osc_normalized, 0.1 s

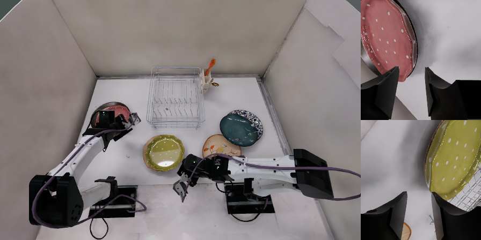R 124 -29 73, 21 52 -83, 52 66 55, 38. L 303 311 98, 62 -6 -78, -68 -54 -50, 39. Camera -105 8 852, 52 -2 -86, -3 -100 0

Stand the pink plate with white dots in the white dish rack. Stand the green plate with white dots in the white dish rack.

[0.000, 0.000, 0.000, 0.000, 0.000, 0.000, 0.17, 0.000, 0.000, 0.000, 0.000, 0.000, 0.000, 0.17]
